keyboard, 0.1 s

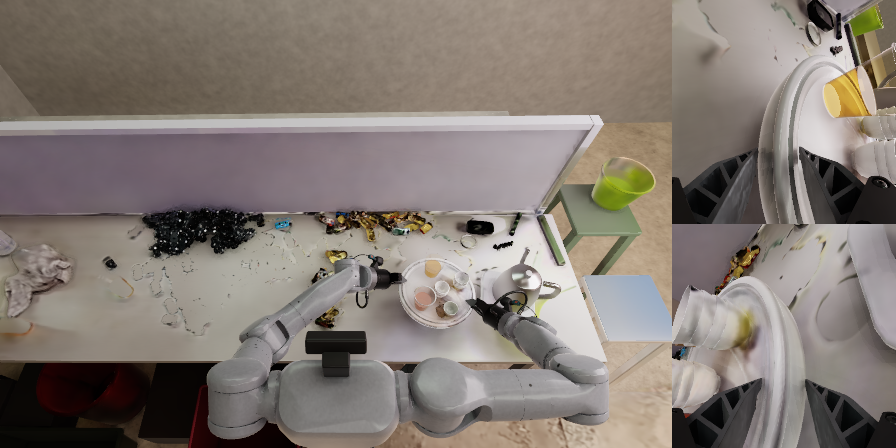R 423 1245 540, -42 62 66, 67 70 -24, 33. L 201 1245 621, 74 63 23, 67 -71 -23, 31. Camera 1333, -2 82 57, 100 2 0

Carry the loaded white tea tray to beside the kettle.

R> d1 f4 x32 L> d1 f4 x31
